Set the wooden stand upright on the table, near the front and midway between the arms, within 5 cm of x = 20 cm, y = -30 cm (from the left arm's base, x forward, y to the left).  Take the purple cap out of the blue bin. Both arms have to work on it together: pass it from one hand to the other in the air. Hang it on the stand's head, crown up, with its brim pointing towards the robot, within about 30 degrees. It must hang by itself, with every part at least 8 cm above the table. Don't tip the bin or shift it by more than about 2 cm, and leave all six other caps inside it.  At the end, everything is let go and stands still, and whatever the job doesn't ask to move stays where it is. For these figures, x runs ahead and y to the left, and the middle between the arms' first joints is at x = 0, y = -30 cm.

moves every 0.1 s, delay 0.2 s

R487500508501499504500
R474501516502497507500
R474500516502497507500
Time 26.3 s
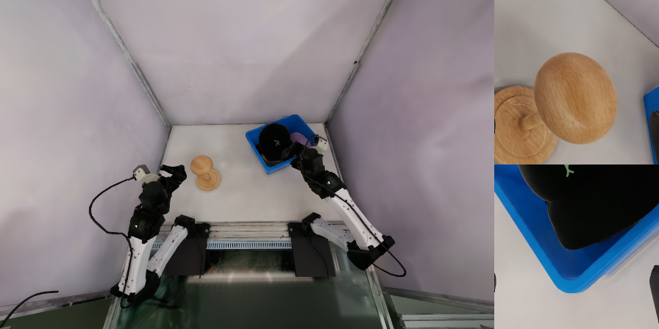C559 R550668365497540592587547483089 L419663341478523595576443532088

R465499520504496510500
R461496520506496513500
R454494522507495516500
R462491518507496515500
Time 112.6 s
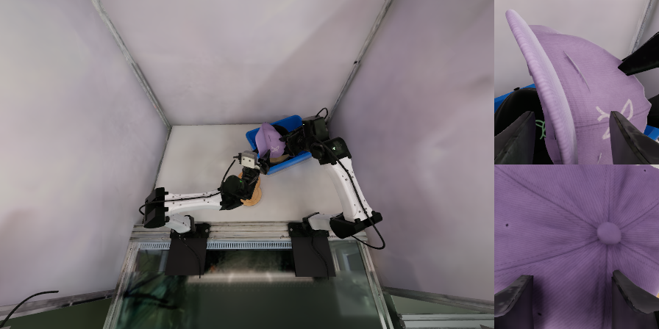C559 R535651369470565570544574450036 L514640354532471590590479462043

R499493505503501502490 L499501501500499500515
R499492505503501502490 L498500501
R499493505503501502490 L498499501
R499493505503501502490 L498499501
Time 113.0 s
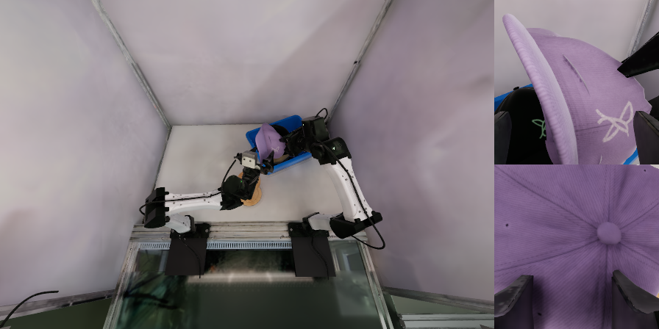C559 R535651369471565570545574450036 L514640354532472590590480462069

R499494504 L494503490
R499495503 L490506480
R500497502 L487510471
L481508469
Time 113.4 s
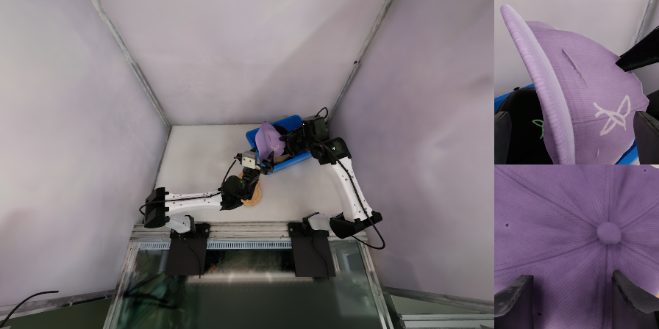C559 R535650370470563571544576452036 L515642352533472590590481461069

L476500473499497496500
L474496476499496495500
L470495479499497496500
L467497481499498498500
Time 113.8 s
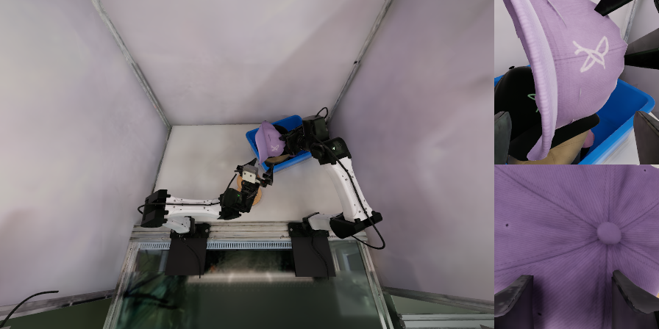C559 R535650370470563572543576452036 L513646341536472589590483459069

L463495490499501500500
L461490498499503500500
L463489504500504502500
L470491505500507504500
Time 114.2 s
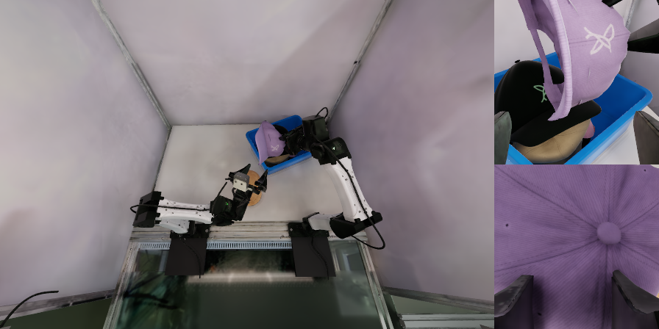C559 R535650370470563572543576452036 L506645336536472589589483458069

L477496511502508508500
L481499514503510511500
L483502517504511512500
L484503517504513513500
